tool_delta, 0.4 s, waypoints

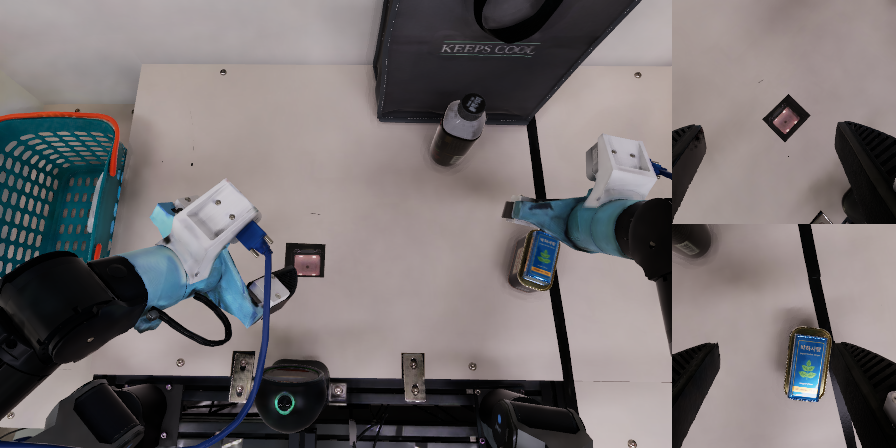R 298 539 159, 6 94 34, 97 2 -22, 82. L -104 493 113, 40 84 37, 69 0 -73, 92. Camera 840, -1 96 28, 100 1 0

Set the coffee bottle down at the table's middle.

R590390514516533463513 L500500500500500500501
